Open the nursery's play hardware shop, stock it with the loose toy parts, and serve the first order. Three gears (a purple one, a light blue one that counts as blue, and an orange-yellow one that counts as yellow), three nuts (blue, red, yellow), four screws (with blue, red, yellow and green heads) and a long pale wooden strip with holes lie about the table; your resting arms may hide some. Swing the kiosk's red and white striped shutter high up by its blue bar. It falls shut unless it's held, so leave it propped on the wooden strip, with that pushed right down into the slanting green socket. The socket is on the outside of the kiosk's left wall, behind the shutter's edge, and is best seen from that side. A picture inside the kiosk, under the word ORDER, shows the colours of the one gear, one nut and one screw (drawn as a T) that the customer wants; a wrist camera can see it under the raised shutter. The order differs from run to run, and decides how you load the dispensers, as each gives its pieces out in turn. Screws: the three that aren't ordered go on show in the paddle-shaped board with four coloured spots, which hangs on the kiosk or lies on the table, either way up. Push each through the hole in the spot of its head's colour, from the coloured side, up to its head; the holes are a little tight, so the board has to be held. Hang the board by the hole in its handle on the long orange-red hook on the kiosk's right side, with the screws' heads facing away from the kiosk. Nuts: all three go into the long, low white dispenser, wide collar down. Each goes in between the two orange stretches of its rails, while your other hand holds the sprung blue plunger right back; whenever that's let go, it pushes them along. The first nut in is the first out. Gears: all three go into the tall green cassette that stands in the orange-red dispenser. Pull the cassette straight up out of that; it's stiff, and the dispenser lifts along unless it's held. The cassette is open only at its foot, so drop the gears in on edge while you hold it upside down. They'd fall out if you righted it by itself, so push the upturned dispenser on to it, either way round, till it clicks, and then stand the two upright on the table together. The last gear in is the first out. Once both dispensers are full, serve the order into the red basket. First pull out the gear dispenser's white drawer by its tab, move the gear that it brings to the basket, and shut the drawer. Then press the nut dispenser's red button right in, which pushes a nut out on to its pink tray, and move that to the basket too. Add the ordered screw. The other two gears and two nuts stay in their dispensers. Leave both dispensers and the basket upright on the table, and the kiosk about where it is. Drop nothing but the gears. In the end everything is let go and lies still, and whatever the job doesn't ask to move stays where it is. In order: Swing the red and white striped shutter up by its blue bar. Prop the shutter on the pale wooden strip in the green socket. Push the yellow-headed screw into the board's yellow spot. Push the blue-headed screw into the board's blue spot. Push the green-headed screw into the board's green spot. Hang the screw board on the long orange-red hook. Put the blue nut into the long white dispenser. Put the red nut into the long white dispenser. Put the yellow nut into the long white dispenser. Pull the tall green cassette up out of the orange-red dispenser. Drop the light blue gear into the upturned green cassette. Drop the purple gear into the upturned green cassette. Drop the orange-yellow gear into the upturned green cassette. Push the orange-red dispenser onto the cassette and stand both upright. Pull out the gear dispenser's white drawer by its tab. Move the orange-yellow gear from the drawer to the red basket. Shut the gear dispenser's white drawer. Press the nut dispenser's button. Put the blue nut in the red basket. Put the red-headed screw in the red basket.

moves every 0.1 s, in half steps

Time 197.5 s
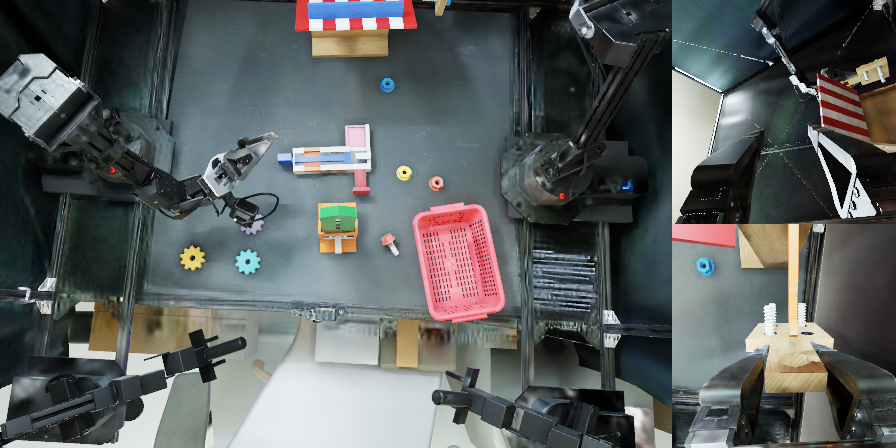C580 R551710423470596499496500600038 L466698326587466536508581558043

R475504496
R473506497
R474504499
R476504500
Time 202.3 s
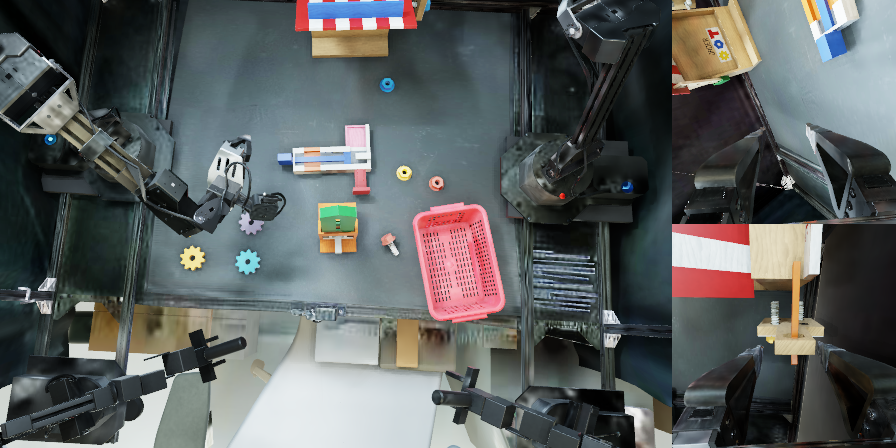C580 R541701422467594499494499600052 L449726330528562573468578446039

R414434491517500537500 L476534382424482511500
R384428480518500549500 L489532392423484509495
R365422467519498553500 L499532407423486509495
R368420455514500557500 L527540456423484499500
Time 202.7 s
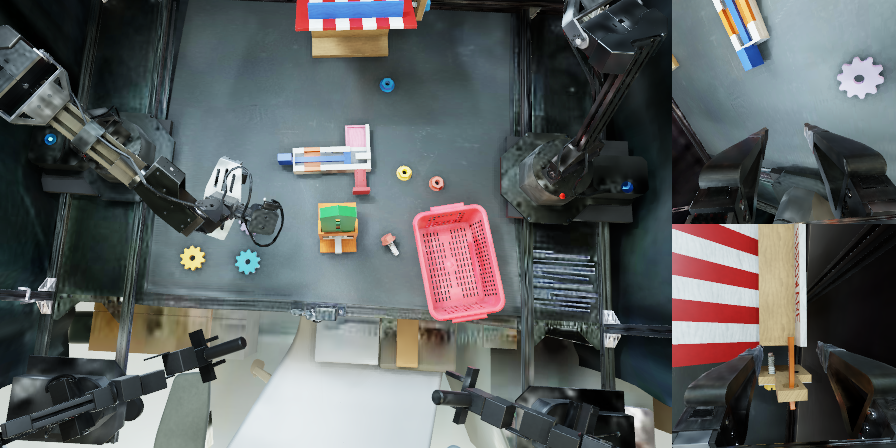C580 R522689419442581509496486599052 L445732313516590541470544415035

R374416446509502557500 L554546496426480490500
R390412429499504557500 L577544548432474475500
R400410417494506556500 L585538577440468462500
R415408406487508557500 L581524587454468457500
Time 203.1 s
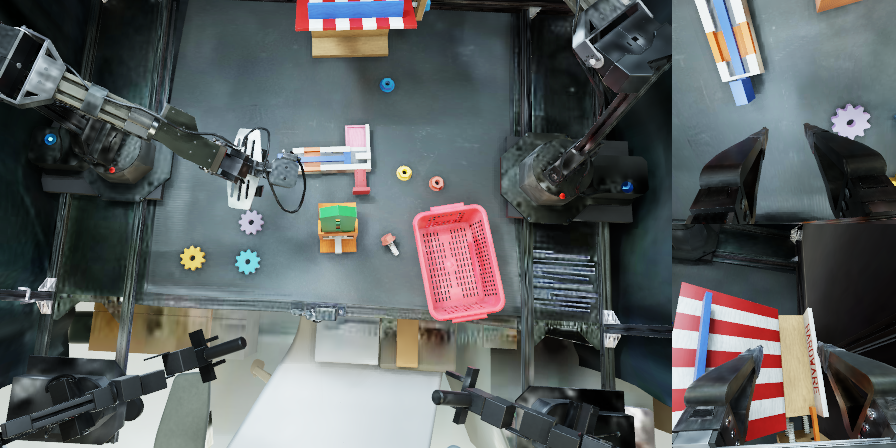C580 R502674407418557511503485599052 L457740322526596507489511401035

R423404398481510558500 L571514587467470457500
R440404393472514557500 L547516562482480469500
R453404391466516559500 L531518542491486477500
R475416397459520557496 L519516519496496488500
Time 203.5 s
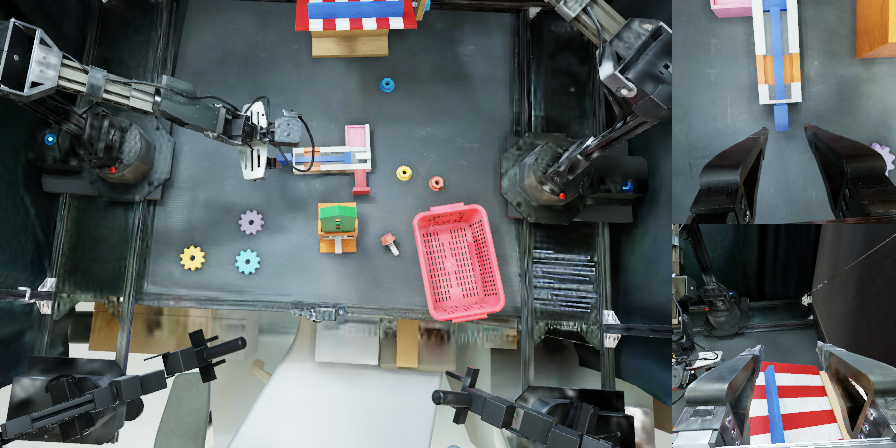C580 R492657388404526512514503599051 L464743332541591501502500400035

R491426405451524555500 L511516509498500494500
R512448422444528548500 L508510504
R527468431442530542500 L508506504
R543498444437532533500 L507504503
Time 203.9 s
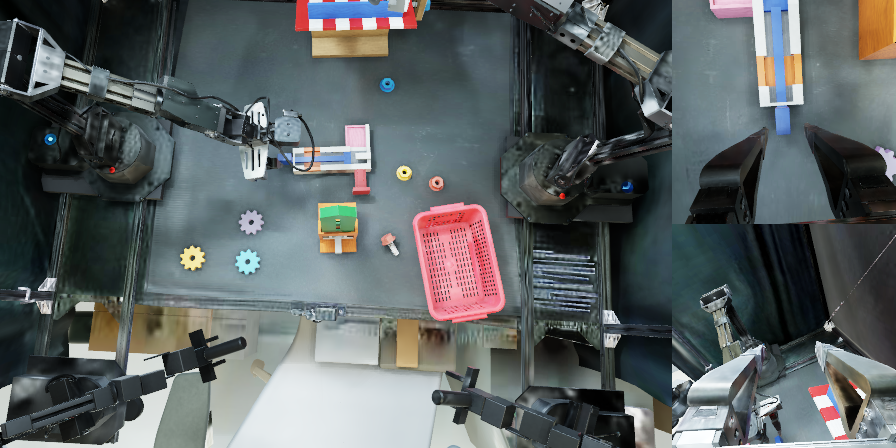C580 R495646373403502525523539589049 L464745332542591500502499400035

R553528454434534525500 L508502504
R565560463432534515500 L505502504
R571584466431532508500 L508500504
R575610470433532497500 L508502504
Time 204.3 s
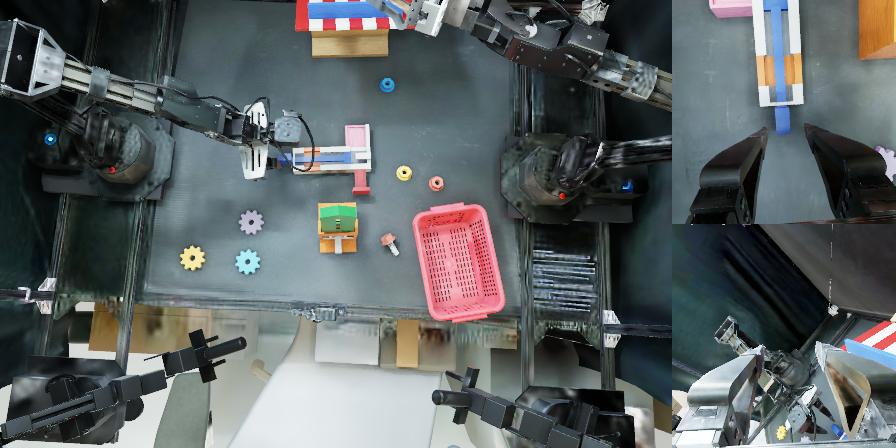C580 R508654365410503543531574560049 L464745332542591500502499400035

R575628470435530488500 L508500504
R560646481446526477500 L508500504
R547654490460522469500 L508500504
R527660510479518461495 L508500504
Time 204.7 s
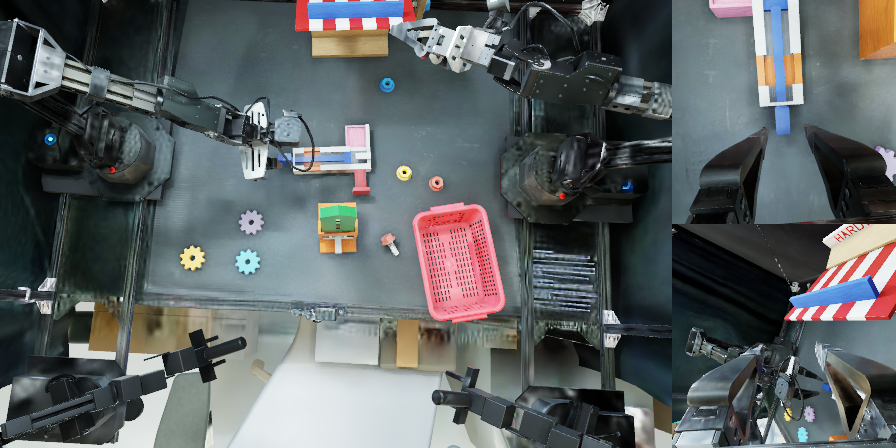C580 R520675362420527553547584528048 L464745332542591500502499400035

R514660522492514454495 L508500504
R511666532500510448500 L508498504
R514666537503508446500 L504500502
R527664540505508442500
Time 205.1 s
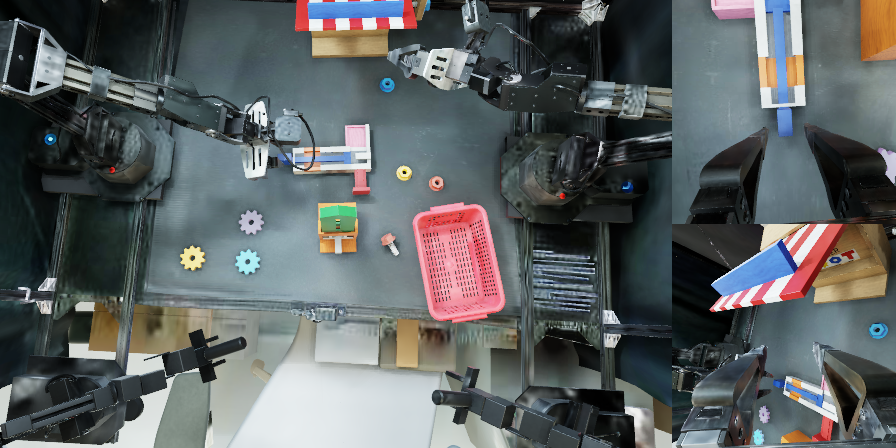C580 R523701365433548557569569522044 L465745333543590500502499400035

R539662541507508441500
R551658537507508441500
R562654534507506441500
R558638532508498443500
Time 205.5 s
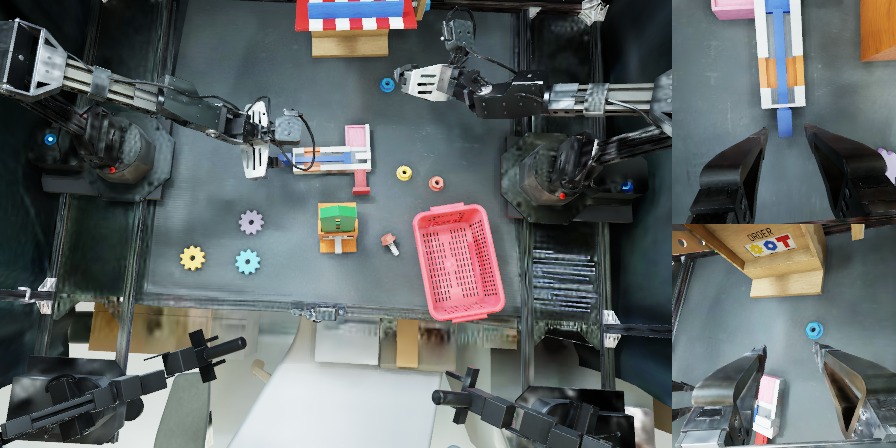C580 R532726371454565561588543520044 L465745333543590500502499400035

R551624530509492444500
R517596527514474448500
R487576527516460451500
R458558528515454462500
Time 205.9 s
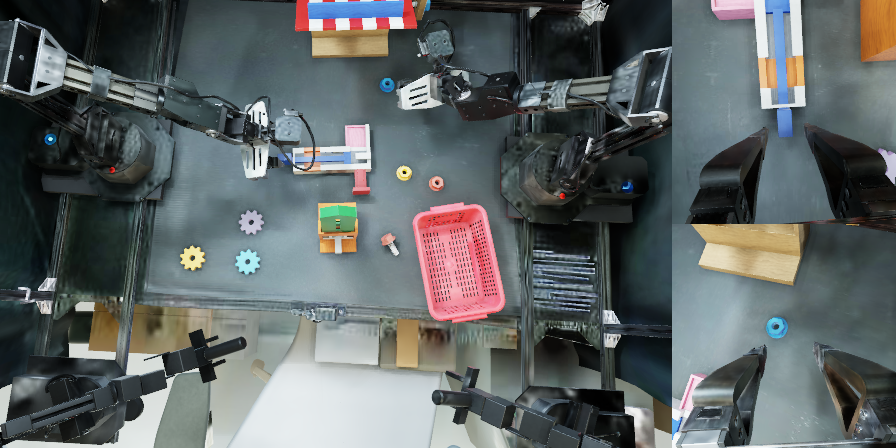C580 R534741375465572560592514537044 L465745333543590500502499400035

R442544529513454471500
R450542526510466480500
R463544524508478487500
R479538518504488492500
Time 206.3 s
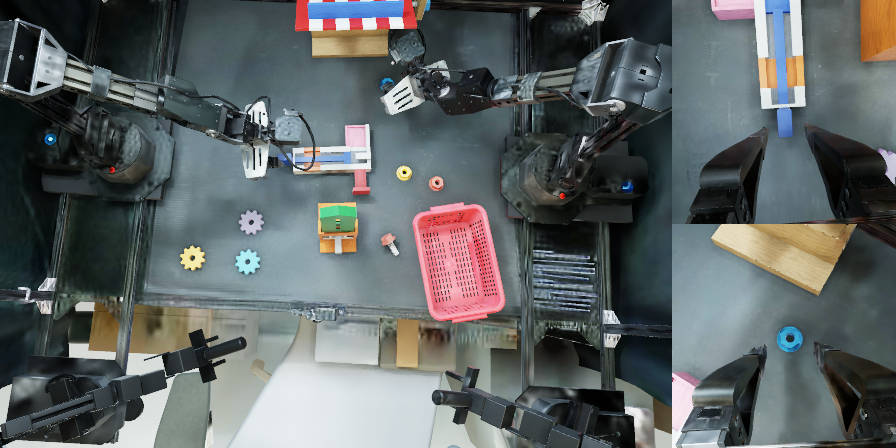C580 R527747378462573557584502554044 L465745333543590500502499400035

R489530515502494496500
R497520512
R499514508
R499510506
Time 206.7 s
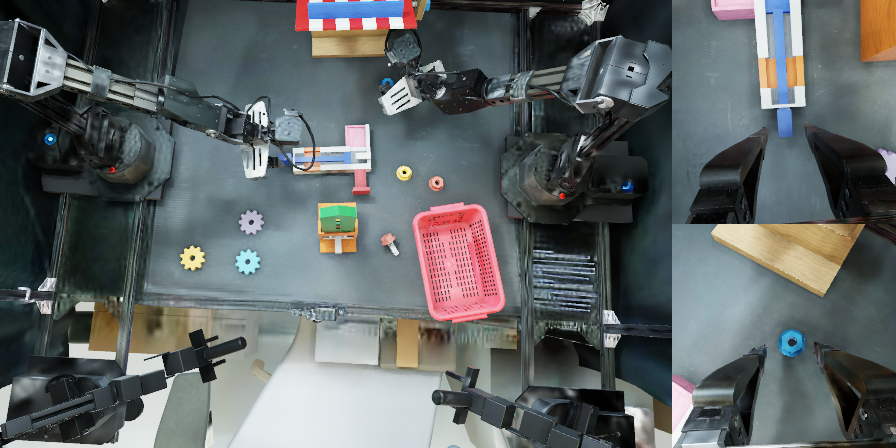C580 R526749379461573557583501556044 L465745333543590500502499400035

R499508506
R499508506
R499510506
R499508506
R500508507
R499508506
R499508506
R499508506
R499508506
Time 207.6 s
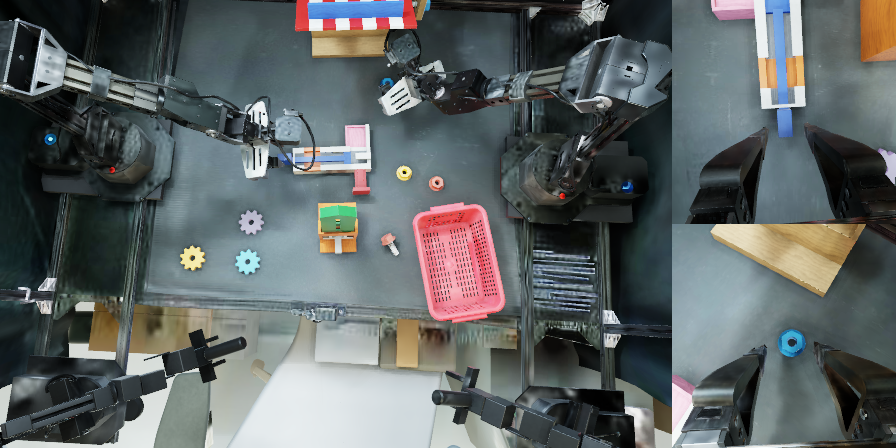C580 R526750379461573557583501556044 L465745333543590500502499400035

R499504506
R501504504
R501506504
R499506506
R499504506
R501504504
R501504504
R501504504
R501506504
R501506504
R501504504
R501504504
R501506504
R501506504
R501504504
R501504504
R501506504
R501506504
R501504504
R498504504
R501506504
R499510506
R499512508
R499522513
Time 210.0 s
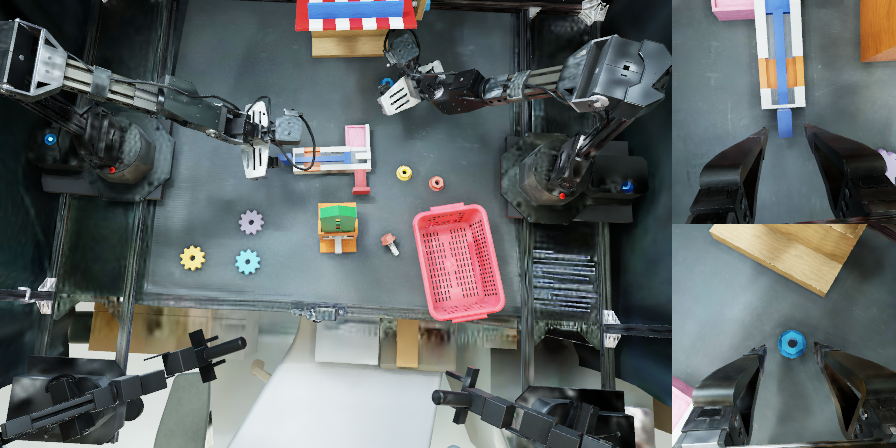C580 R525751380461573556583501556044 L465745333543590500502499400035

R498528514
R496532515
R496532515
R498524514
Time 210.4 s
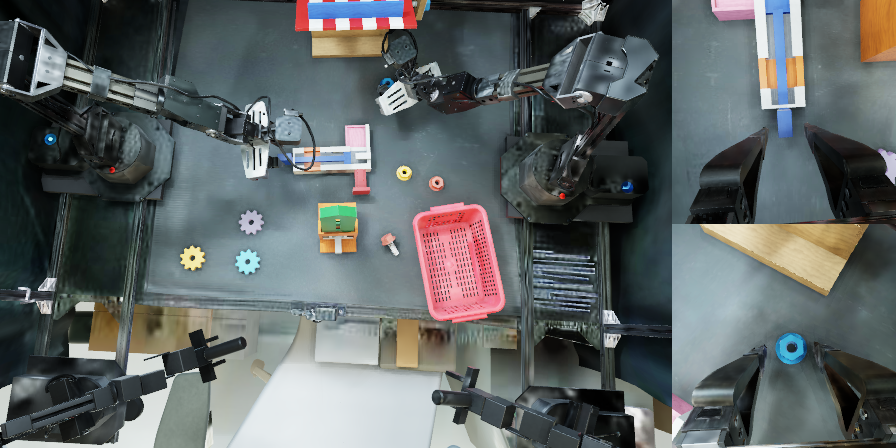C580 R525755381461573556583501556044 L465745333543590500502499400035

R498518511
R500512507
R501510504
R501506504
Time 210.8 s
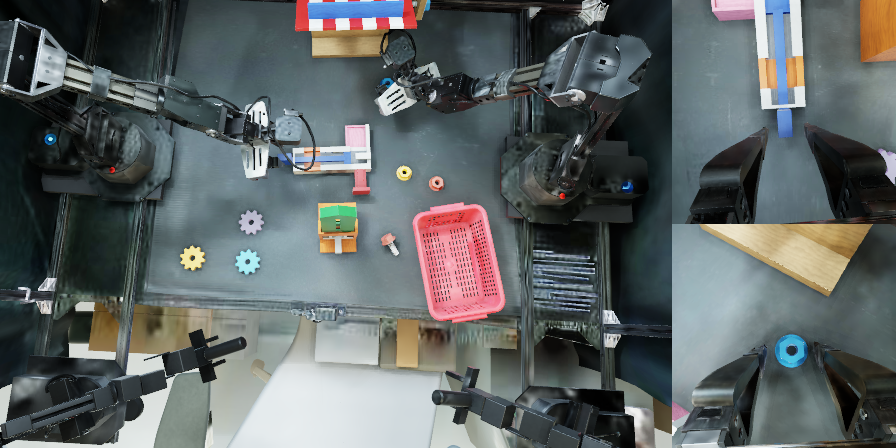C580 R525756382461573556583501556044 L465745333543590500502499400035

R502506506
R501500502
R503496500
R500496500
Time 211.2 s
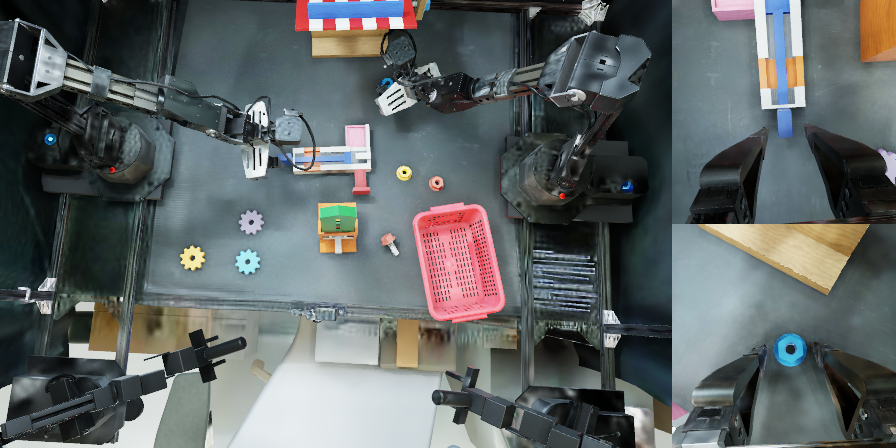C580 R525757382462573556583501556044 L465745333543590500502499400035

R498496501
R497496500
hold
hold
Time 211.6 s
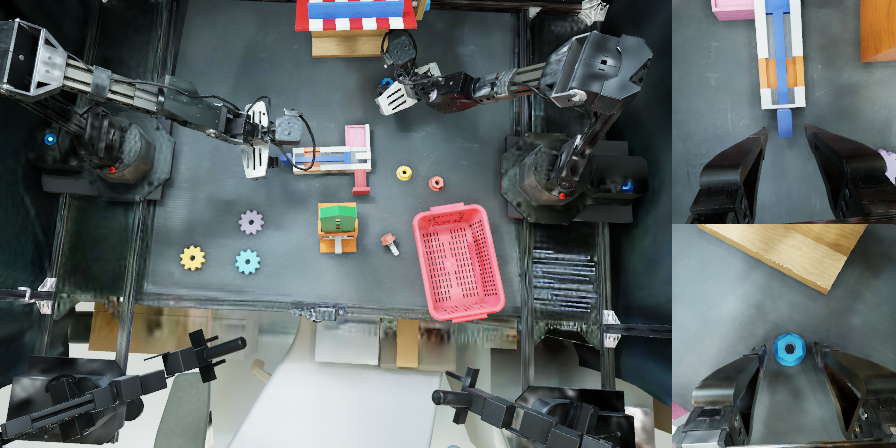C580 R525756382462573556583501555044 L465745333543590500502499400035

R498498501
R497496502
hold
hold
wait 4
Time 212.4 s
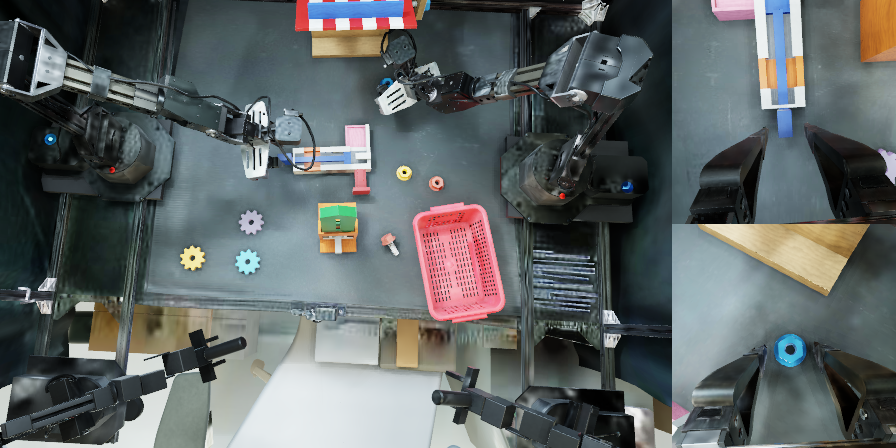C580 R525756382462573556583501556044 L465745333543590500502499400035

hold
hold
R500500500502500499468 L500504500
R500500500502500499468 L502508499
R499502498500500500481 L501518502
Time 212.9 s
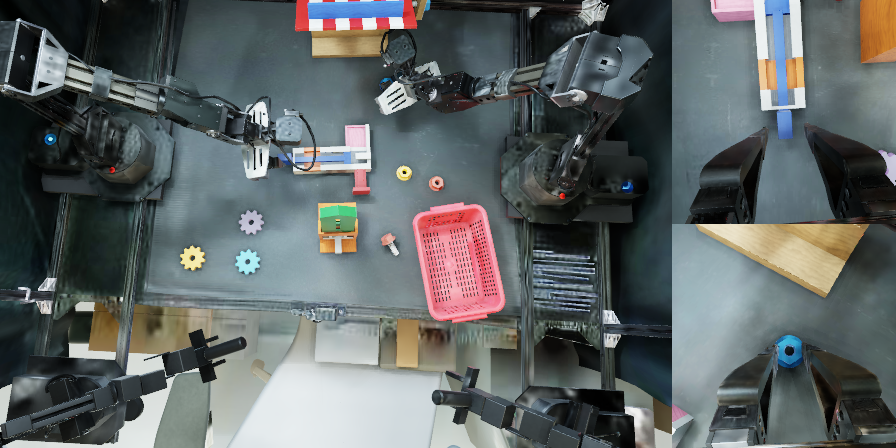C580 R525756382462573557583500556021 L465746333544590500502499400035

R500502497498500501492 L500526500
R498500497498500501492 L498532501
R500504497497500500492 L494536502
L494530502
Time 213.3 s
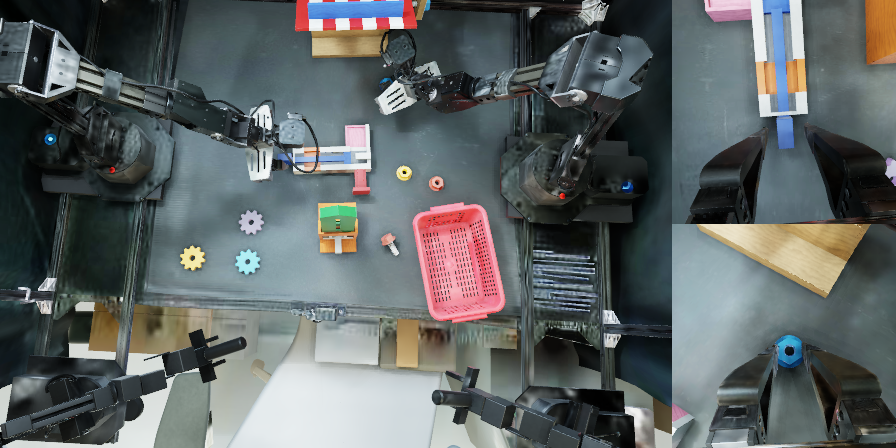C580 R525756382462573557583500556021 L467750333544590500501500400035

L488526501
R502492499 L488516501
R500482497 L488512501
R499462498 L491508501
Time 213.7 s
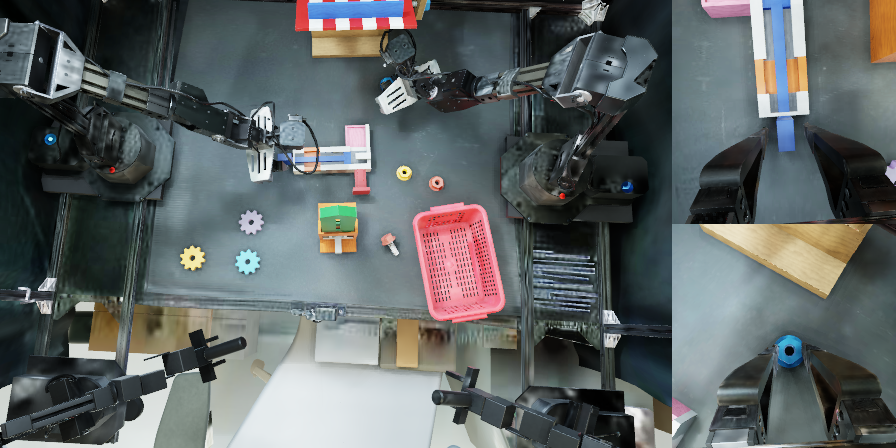C580 R525754382462573556582499557021 L467751333544590500501500400035

R499450498 L491508501
R500456500 L491508501500498503474
R499466498 L491508501500498503474
R500482500 L490506500500498503485
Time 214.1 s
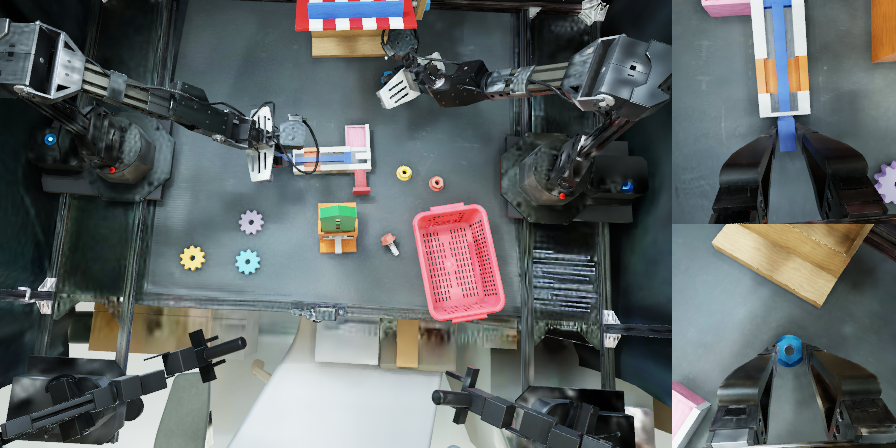C580 R525747382462573556582499557021 L467751333544590500502500400016

R501492502 L490506500500498503493
L491506501500498503493
L491506501500500503493
L483506500
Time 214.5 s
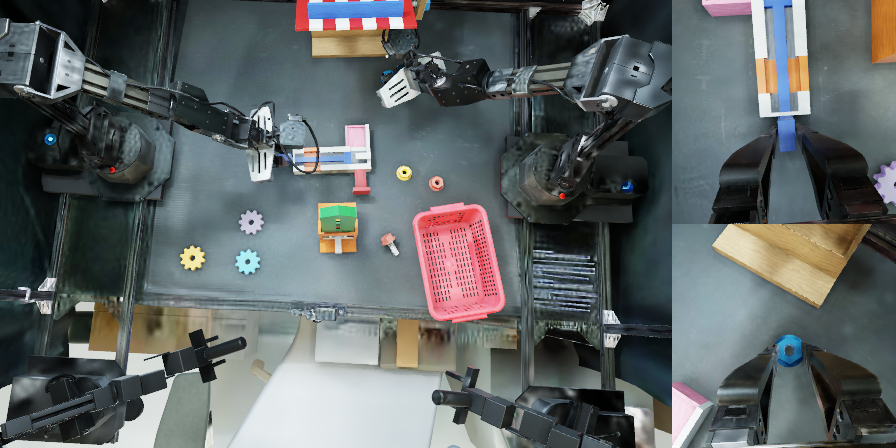C580 R525746382462573556583500556021 L467751333544590500502499400016

L477506499
L460506499
L447508499
L437506499
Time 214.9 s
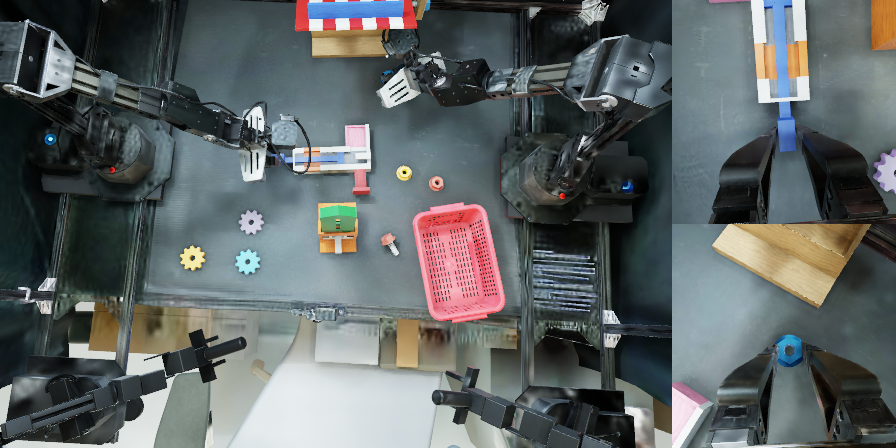C580 R525746382462573556583500556021 L462751333544590500502499400016

L432506498
L427508498
L427506498
L427508498
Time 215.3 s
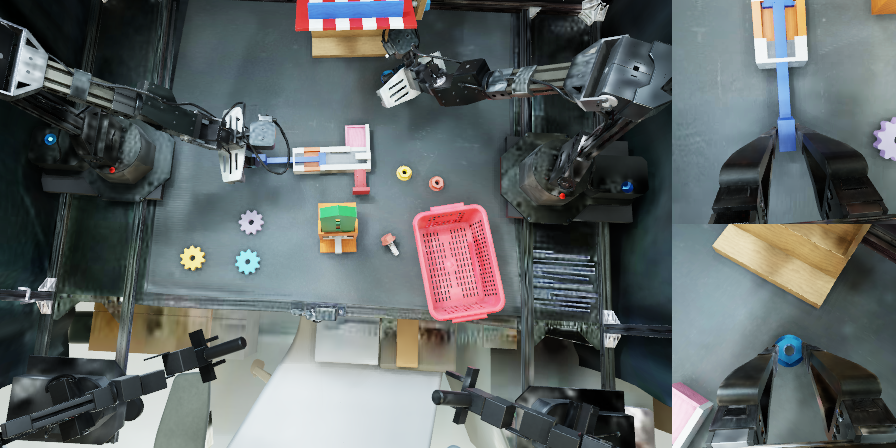C580 R525746382462573556583500556021 L451751333544590500502499400016

L426508497
L432508498
L436508500
L449508498
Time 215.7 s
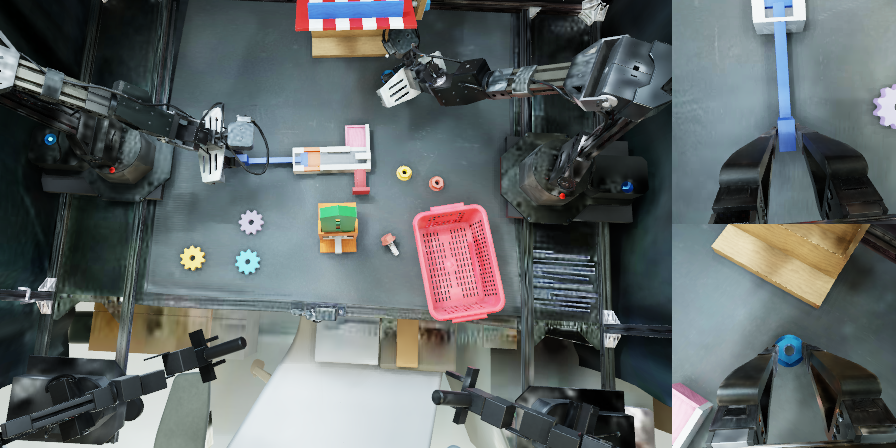C580 R525746382462573557583500556021 L441751333544590500502499400016

L462508498
L474508499
L482508499
L484508499
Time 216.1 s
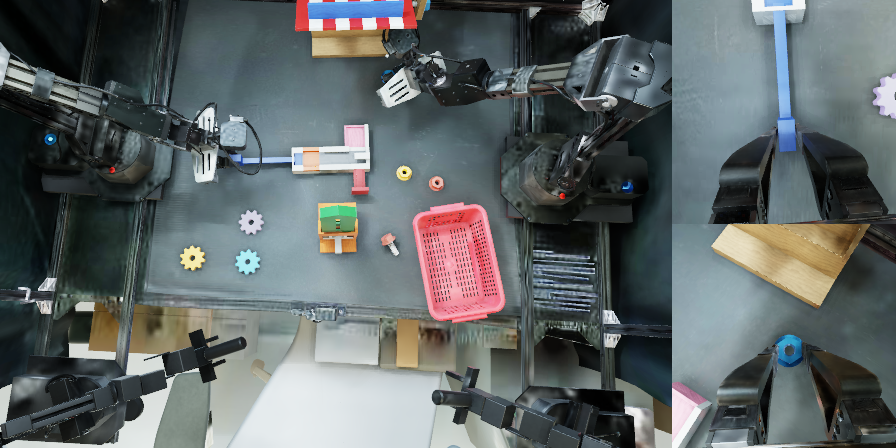C580 R525746382462573557583500556021 L439751333545589500502500400016

L487508499
L486508498
L487508499
L487510499
L486510498
L486510498
L487510499
L489508498
L489508498
L489508498
R491496484500498503490 L484508499
R484492467499494506490 L477510499
R467480430499486513490 L479510498
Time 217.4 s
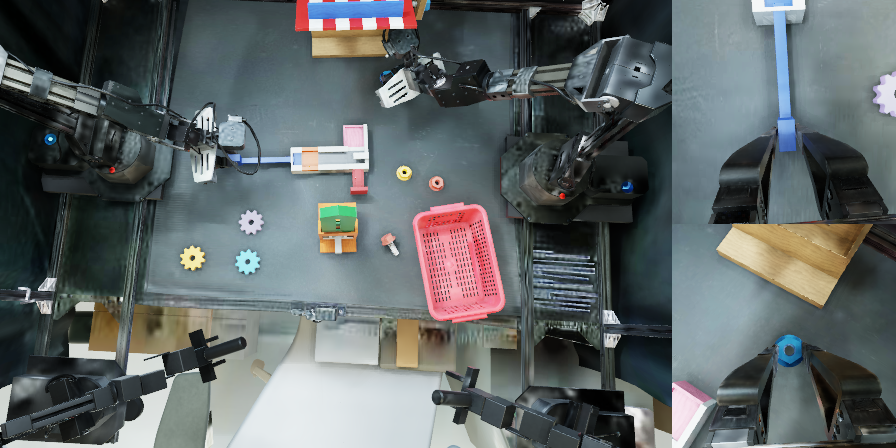C580 R524745381461573556583502555021 L438751333545589500502500400016

R455474397497478517490 L482510499
R436470378499464518490 L486510498
R425470376497454517490 L486510498
R409472391499442513490 L486510498
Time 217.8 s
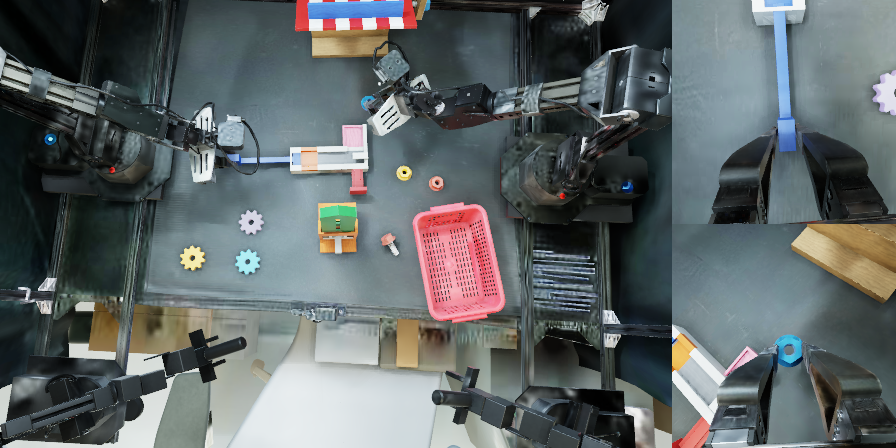C580 R511740361441567544568513572021 L438751333545589500502500400016

R392472403501432509490 L486510498
R385472413506424505490 L486510498
R389478418508420501490 L486510498
R409486425510426500490 L486510498
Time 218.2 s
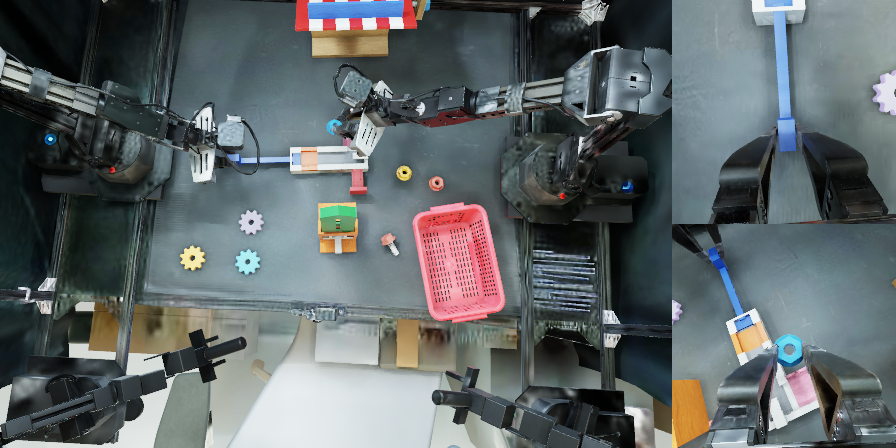C580 R494736348426564519535513593021 L438751333545589500502500400016

R445494451509448496490 L486510498
R453498455511446492490 L486510498
R457504457516438488490 L486510498
R462512454518432484490 L486510498
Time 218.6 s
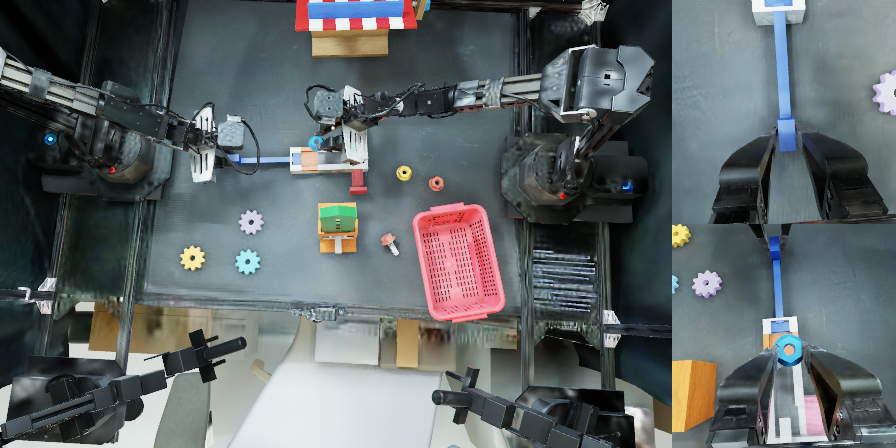C580 R483735338427568492494505600021 L438751333545589500502500400016

R475524469516446488490 L486510498
R485534479513458491490 L486510498
R491538491506478495490 L486510498
R494540499502492499490 L486510498
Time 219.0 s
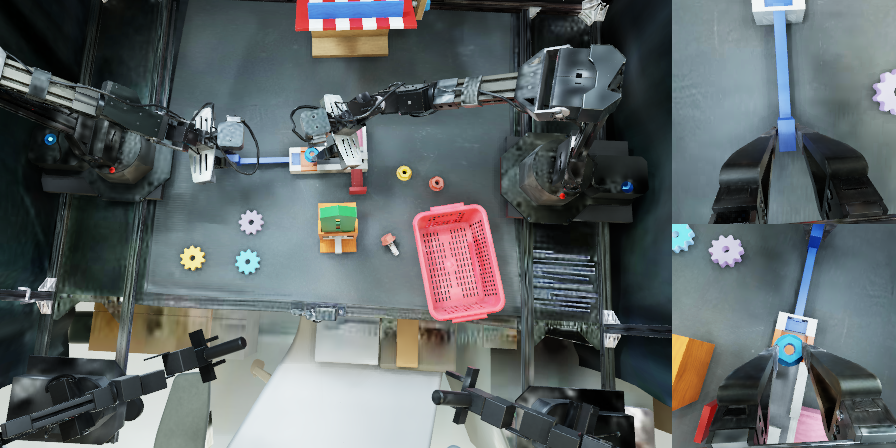C580 R481742334435573481471499596021 L438751333545589500502499400016

R496530501 L489508498
R497522502 L489508498
R500514500 L489508498
R503510500 L489508498
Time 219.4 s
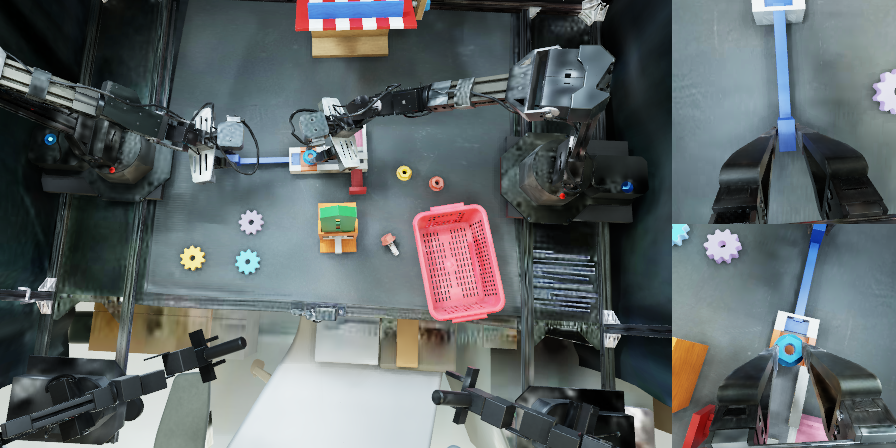C580 R480745334434573481471499596021 L438751333545589500502499400016

R504506499 L489508498
R504506499 L489508498
R504504499 L489508498
R504504499 L490508500
R504506499 L492506499
R504504499 L490508500
R504506499 L492506499
R504504499 L492506499
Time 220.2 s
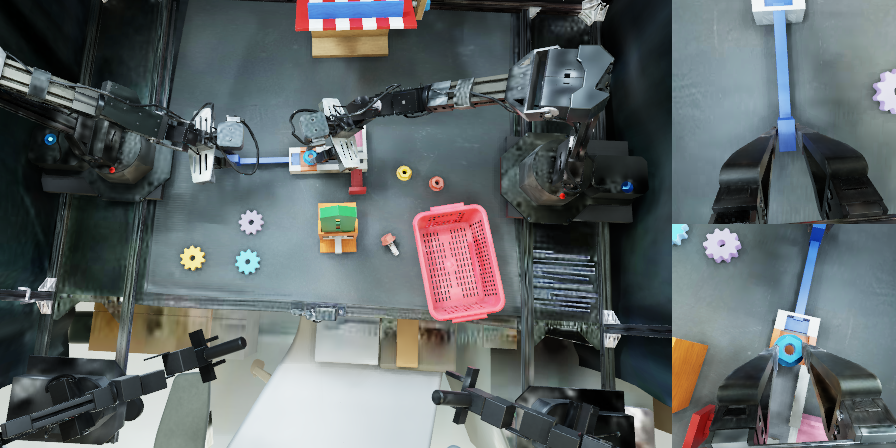C580 R480745334434573481471499596021 L438751333545589500502499400016

L492506499
L492506499
L492506499
L492506499
L492506499
L492506499
L493506497
L492506499
L494506499
L493506500
L492506499
L492508499
R500502500 L493506500
R497504502 L493506500
R497510502 L492506499
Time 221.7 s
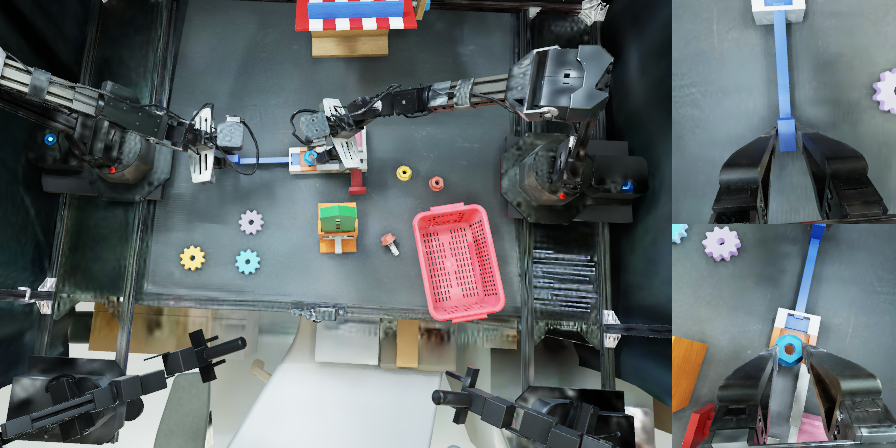C580 R480746334434573481471499596021 L437751333545590500502499400016

R496514501 L493506500
R494516502 L493506500
R493516500 L492506499
R492514503 L493506497
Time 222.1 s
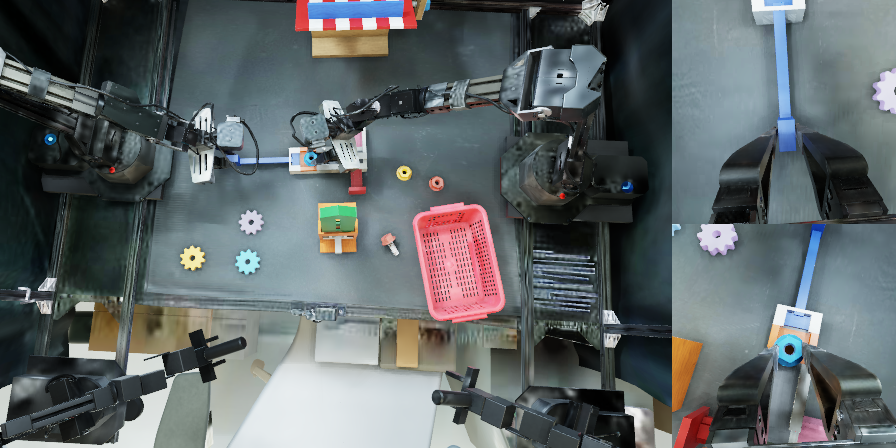C580 R480749335435573481471499596021 L437751333545590500502499400016

R493512500 L493506500
R493512500 L492506499
R496510501 L492506499
R497512500502500499490 L493506500
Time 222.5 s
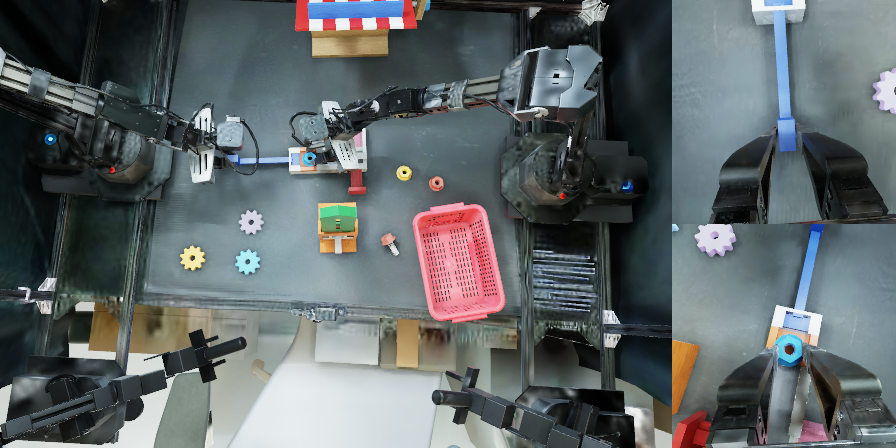C580 R479750335434572481472499596021 L437751333545590500502499400016

R498512501 L493506500
R499510498 L493506500
R496502495 L493506500
R496502495 L493506500
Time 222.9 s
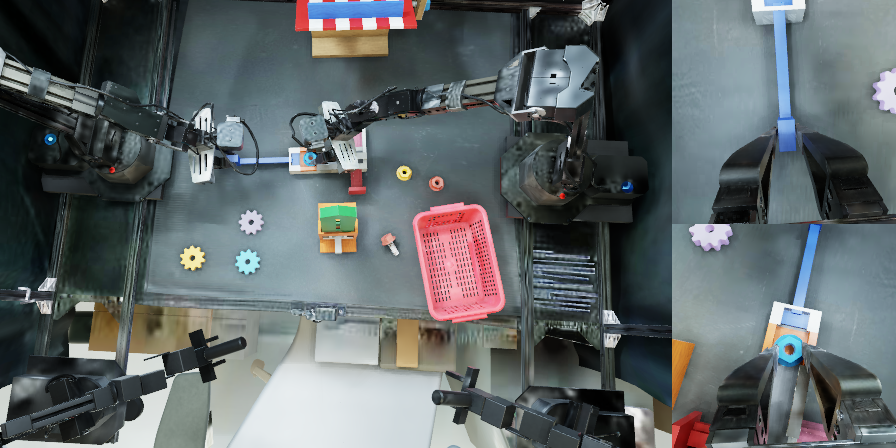C580 R480751335434573482472499596021 L437751333545590500502499400016

R498500497 L493506500
R498500497 L493506500
R497498492 L494504499
R497494492 L496504498
R498496494 L494504499
R499496491 L497502500
R497496492 L497504500
R497498492 L497504500
R497496492 L496502498
R497496492 L497502500
R497496492 L497502500
R497496492 L496504498
R496496495 L494504499
R498496497 L497504500
